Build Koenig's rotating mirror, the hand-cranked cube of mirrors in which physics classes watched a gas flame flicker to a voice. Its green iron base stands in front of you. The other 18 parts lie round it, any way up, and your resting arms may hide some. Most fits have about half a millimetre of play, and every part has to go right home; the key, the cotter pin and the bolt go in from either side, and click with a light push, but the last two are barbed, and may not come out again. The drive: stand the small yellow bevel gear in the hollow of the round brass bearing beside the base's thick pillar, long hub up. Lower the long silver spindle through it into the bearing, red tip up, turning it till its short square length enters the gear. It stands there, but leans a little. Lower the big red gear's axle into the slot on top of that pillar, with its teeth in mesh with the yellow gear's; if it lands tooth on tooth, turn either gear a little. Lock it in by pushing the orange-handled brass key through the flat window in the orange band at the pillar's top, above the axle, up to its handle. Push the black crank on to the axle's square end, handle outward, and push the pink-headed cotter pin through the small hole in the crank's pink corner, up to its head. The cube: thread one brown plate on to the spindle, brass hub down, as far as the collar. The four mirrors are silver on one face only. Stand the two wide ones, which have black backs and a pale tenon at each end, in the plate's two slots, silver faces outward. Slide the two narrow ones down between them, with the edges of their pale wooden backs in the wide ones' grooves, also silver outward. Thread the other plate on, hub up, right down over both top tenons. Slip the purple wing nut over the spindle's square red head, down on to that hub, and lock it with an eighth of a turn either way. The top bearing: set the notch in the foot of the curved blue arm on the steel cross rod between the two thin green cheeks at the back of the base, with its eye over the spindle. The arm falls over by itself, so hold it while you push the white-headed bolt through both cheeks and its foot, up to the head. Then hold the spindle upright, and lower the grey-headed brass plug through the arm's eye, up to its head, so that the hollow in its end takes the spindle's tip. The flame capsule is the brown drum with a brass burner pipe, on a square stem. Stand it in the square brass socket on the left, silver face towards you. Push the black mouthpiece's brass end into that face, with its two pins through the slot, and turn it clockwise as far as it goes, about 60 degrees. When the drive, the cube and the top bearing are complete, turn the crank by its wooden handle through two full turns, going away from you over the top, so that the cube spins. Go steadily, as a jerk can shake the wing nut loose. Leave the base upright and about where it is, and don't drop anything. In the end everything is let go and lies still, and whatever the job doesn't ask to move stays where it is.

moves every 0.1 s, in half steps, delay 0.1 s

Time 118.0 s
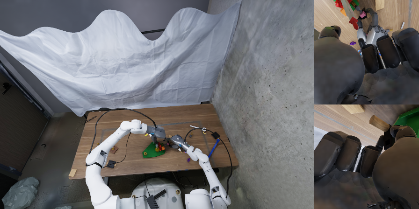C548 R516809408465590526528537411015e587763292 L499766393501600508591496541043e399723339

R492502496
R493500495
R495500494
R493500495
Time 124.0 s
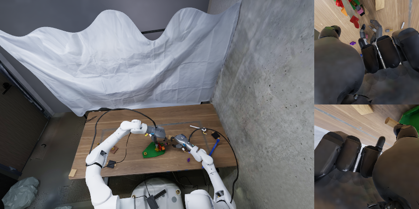C548 R526803406467591525520533408024e591761285 L499766393501600508591496541043e399723339

R557512487487518500500
R565512488484522500500
R558512489487520500500
R557512487487520500500
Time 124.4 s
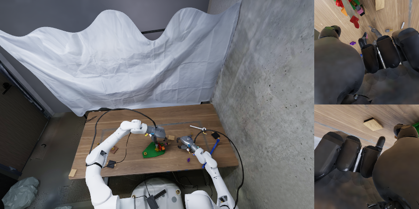C548 R539805404470593521507524403024e593759278 L499766393501600508591496541043e399723339

R564514487486524501500
R558512489487522500500
R557512487487520500500
R560512488487520500500
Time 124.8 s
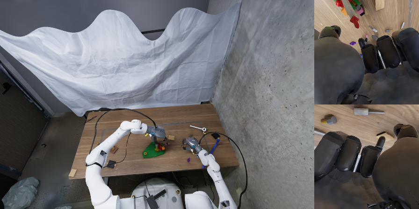C548 R550808402473595516492515401024e594759272 L499766393501600508591496541043e399723339

R559512490490520500500
R546508491490518500500
R538508493490514500500
R532504495493512501500
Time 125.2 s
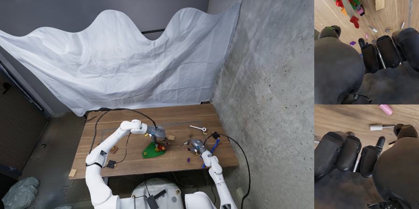C548 R561810400475596512479507402024e594758268 L499766393501600508591496541043e399723339

R527504496496510501500
R520504496496508501500
R515504496496504501500
R512500498497504500500
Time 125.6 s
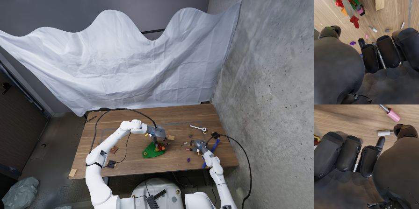C548 R566811399476596510473503404024e593758267 L499766393501600508591496541043e399723339

R514502499497504500500
R514502499497506500500
R516502497497506500500
R509502498
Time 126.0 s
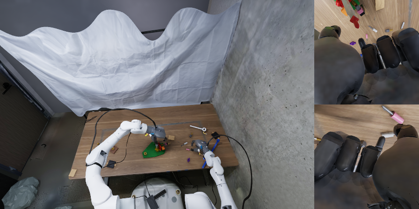C548 R569811399476597509470501405024e593758267 L499766393501600508591496541043e399723339

hold
hold
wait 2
R493508501501498504500
R488516502501498507500
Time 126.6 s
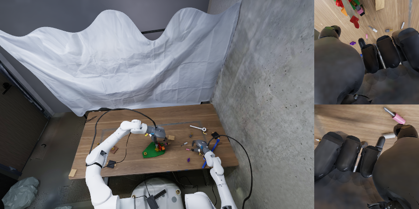C548 R569812399476597509469501405024e593758267 L499766393501600508591496541043e399723339

R479532506502496512500
R474536509503494513500
R479530506503496510500
R485524507503498507500
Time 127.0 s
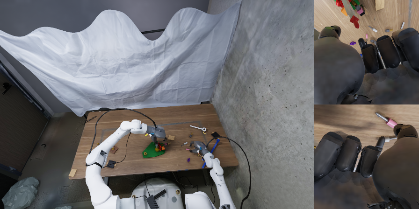C548 R565817399469595509472500404024e592760268 L499766393501600508591496541043e399723339

R485520507502498506500
R487520506499498506500
R489514506501498504500
R495506507
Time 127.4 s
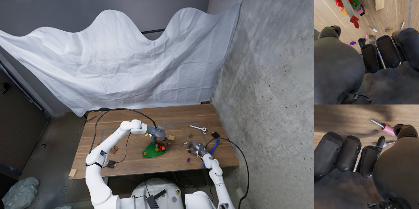C548 R563822400465593509474499404024e591761270 L499766393501600508591496541044e399723339

R495508504501500502493
R495510504501500502493
R494514505
R497508505
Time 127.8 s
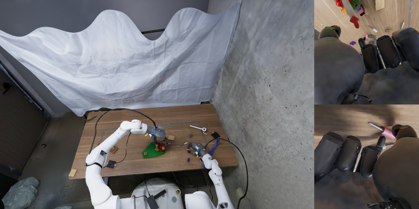C548 R562824400464593509474499403019e590762271 L499766393501600508591496541044e399723339

R497504505
R497504503
R497504503500500500482
R497504500500500500482
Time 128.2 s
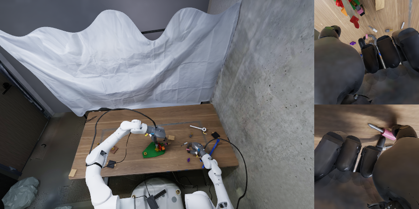C548 R561825401464593510474500403014e590762272 L499766393501600508591496541044e399723339

R501502502500500500494
R501502502500500500494
R501502502500500500494
hold
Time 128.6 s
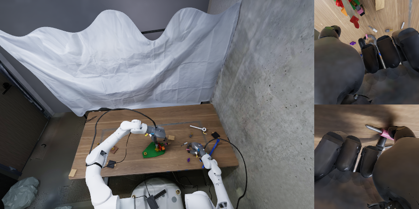C548 R561825401464593510474500403008e590762272 L499766393501600508591496541044e399723339

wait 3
R500494500
R502486499
R494466502497502503494
R489450506497504505494
R473448514490508513494
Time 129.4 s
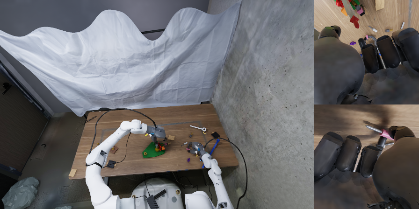C548 R561822401463593508473498404008e589762272 L499766393501600508591496541044e399723339

R460460517484512521494
R448464524483514527494
R442466529481516528494
R440468531480516529494
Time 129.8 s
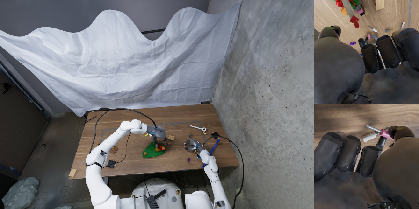C548 R554816404450587501465481408008e586765274 L499766393501600508591496541044e399723339

R438466532480516529494
R441466532481516528494
R440466531481516528494
R440466531480516529494
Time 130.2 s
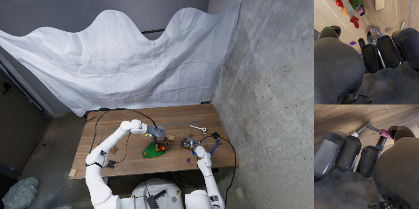C548 R543812409434575495460460418008e579769282 L499766393501600508591496541044e399723339

R440466531481516531494
R441466532481516531494
R440468531480516529494
R440468531480516529494
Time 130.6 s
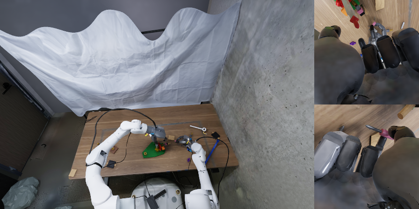C548 R533808414420559494461440430008e572772290 L499766393501600508591496541044e399723339

R442468529480516529494
R443470528480516529494
R443468531480516529494
R443470531478516530494
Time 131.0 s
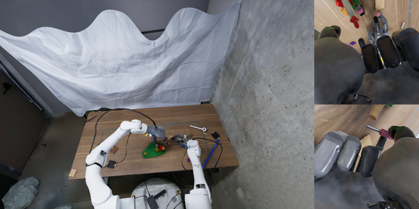C548 R522804418409541496467423446008e563773299 L499766393501600508591496541044e399723339

R447470530481516528494
R465478521488510517494
R470482514490508516494
R473486511490510516494
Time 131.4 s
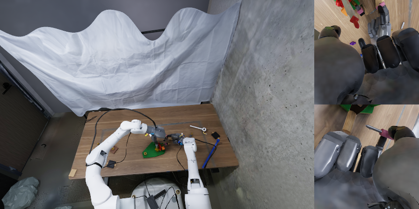C548 R513800422404526500476412459008e554772307 L499766393501600508591496541044e399723339

R469486510490508516494
R478492502493506511494
R488498494497504505494
R492500491
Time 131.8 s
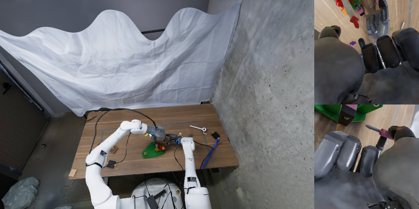C548 R508799423402518503482408465008e549772309 L499766393501600508591496541044e399723339

R491502489498502504494
R495502494
R497504493
R498504488
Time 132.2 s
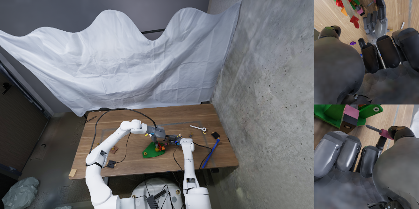C548 R506800421401516504483407467008e547773307 L499766393501600508591496541044e399723339

R500502490
R501500494
Re487502497
Re489500499
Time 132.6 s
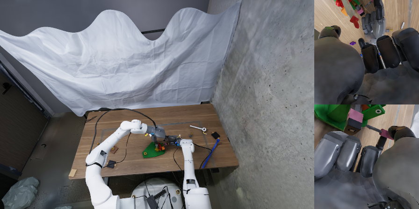C548 R506800420401517504483407467008e547773306 L499766393501600508591496541044e399723339

R497496500
hold
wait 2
R500498497
R499496493499498498494
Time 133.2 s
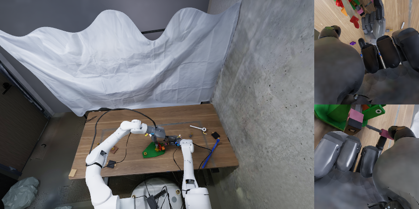C548 R506800420401516504483407467008e546773306 L499766393501600508591496541044e399723339

R501498489
R501498489
R501500489
R502504490
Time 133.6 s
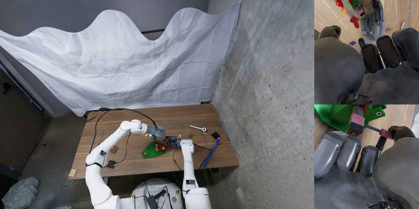C548 R506800418401517503483407467008e546773305 L499766393501600508591496541044e399723339

R502504493
R503502495
R504502492
R504504489e490504490
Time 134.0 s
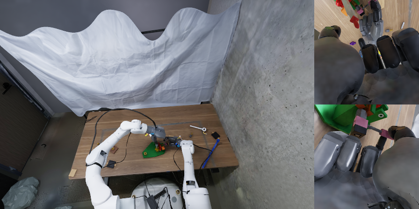C548 R506800417401517503483407467008e546774304 L499766393501600508591496541044e399723339

R506506488e488504489
R501504486
R503504487
R504506486
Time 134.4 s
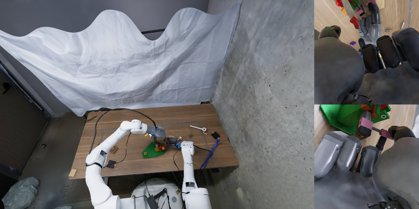C548 R507801414402517503483407467008e545775302 L499766393501600508591496541044e399723339

R504506486
R503506487
R503506487
R503506487
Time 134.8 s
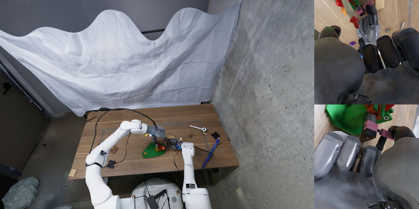C548 R508802412402517503483407467008e545775300 L499766393501600508591496541044e399723339

R503506487e487502490
R503504487e485502491
R501502492
R501502494
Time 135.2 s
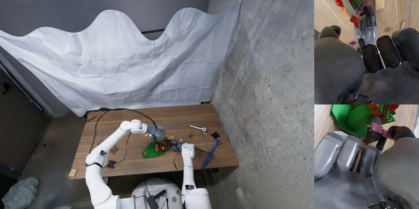C548 R509802410402517503483407467008e544776298 L499766393501600508591496541044e399723339

hold
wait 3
R500502497500500500515
R500502497500500500515
R499502498500500500511
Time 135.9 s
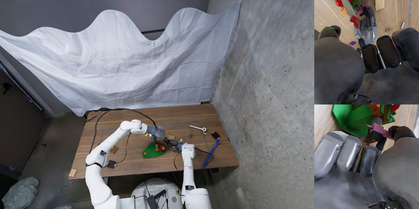C548 R509803410402517503483407467013e544776297 L499766393501600508591496541044e399723339

hold
hold
hold
hold
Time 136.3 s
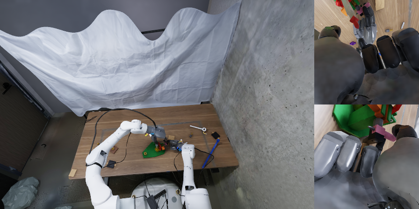C548 R509803410402517503483407467018e544776297 L499766393501600508591496541044e399723339

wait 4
R508498501 L494486499500498500536
R516496500 L487472497500494500536
R533492499 L472452500500488500519
R543490499 L459442497502484499500
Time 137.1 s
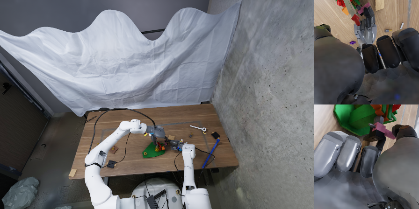C548 R511803410402517503483407467018e545776297 L498763392500600507590497544077e397722338

R544492500 L460446499502484499500
R536494499 L455450495502482499500
R530494499 L448452493500480500500
R528494500 L442452493500478500500
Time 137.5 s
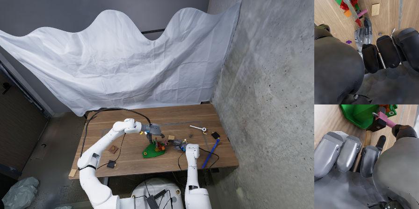C548 R518801409402517503483407467018e549776297 L489752391500600507584496554078e389719333

R518498500e497498505 L438458491502476499500
R507500499e489500506 L434464489502474499500
L436470490500474500500
L434474489500474500500
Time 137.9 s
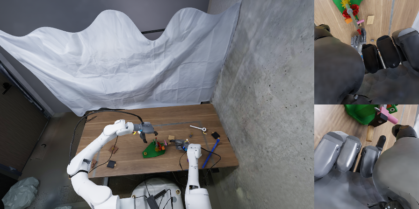C548 R521801409402518503482407467018e550776297 L477744390499600507573495568078e378716324

L429480488500472500500
L436486490500474500500
L436492488500474500500
L430496487500472500500
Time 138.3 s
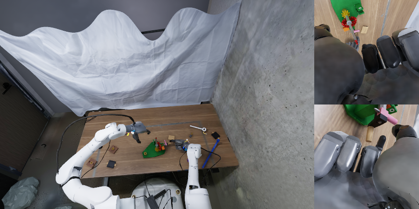C548 R521801409402517503483407467019e550776297 L464740388499600507560495580078e370713312

L437500489500474500500
L437506489500474500500
L432510486499472498500e479482424
Re489500506 L434512489498474501500e484482430
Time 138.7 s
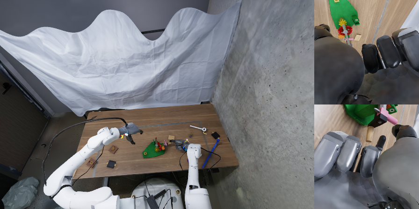C548 R521801409402517503483407467019e549776298 L452740386498600507544495590078e364707299

Re488500504 L439518488498476501500
L433524487500474500500
L433524487498474501500
L432530486499472498500e500548440
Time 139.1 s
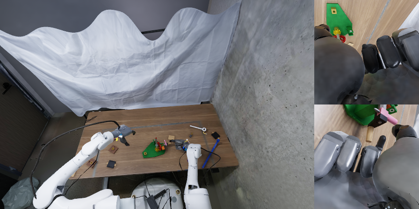C548 R521801409402517503483407467019e548776298 L440742385497600507529494596078e362705286

L419538486497466500500e506594444
L416540483497464497500e510618448
L420544480498466494500
L432544483498470494500
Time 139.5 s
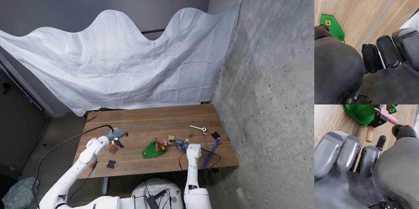C548 R521801409402517503483407467019e548776298 L426748383495600506510494599078e363718278

L439540485497474497500
L442542485497476497500e517550458
L442544485499476498500e517544458
L442546485497474497500
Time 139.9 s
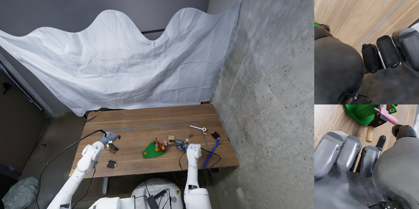C548 R521801409402517503483407467019e548776298 L413755381496600505491495599078e366730269

L466530489496484498500
L464532491497484500500
L450538492500480500500
L443548487499476498500
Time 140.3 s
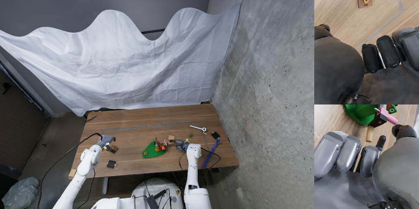C548 R521801409402517503483407467019e548776298 L404762380496600504478495597078e368734263

L466532489499484498500
L464532491499484498500
L452540492499480498500
L441550488497476497500
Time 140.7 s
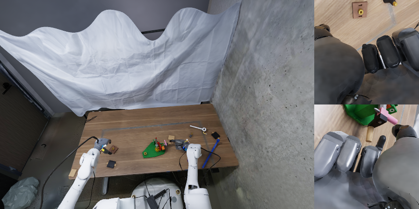C548 R521801409402517503483407467019e548776298 L395768378496600504465495594078e371738258

L466536489497486497500
L466536489499486498500
L452542492500480500500
L443554487496476498500
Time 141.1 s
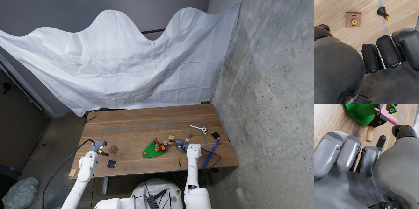C548 R521801409402517503483407467019e548776298 L387775377496600503454495589078e373740254

L468538490496486498500
L467536491499484498500
L452542492500480500500
L443556487499476498500
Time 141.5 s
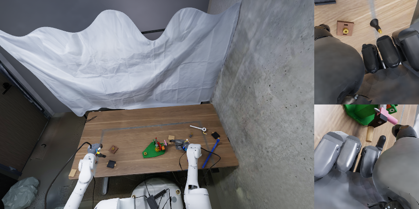C548 R521801409402517503483407467019e548776298 L378782376496600503443496582079e374742252

L466538489499486498500
L467538488497486497500
L454542491499480498500
L441552488497474500500
